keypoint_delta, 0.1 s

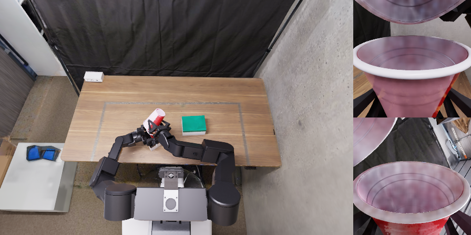R -130 1052 543, -54 -1 84, -65 -64 -42, 81. L -144 1202 539, 94 0 33, 33 -1 -94, 82. Camera 1340, 0 88 47, 100 0 0

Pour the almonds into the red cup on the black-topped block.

R524491510499497499504503504 L488496497504504488496503510
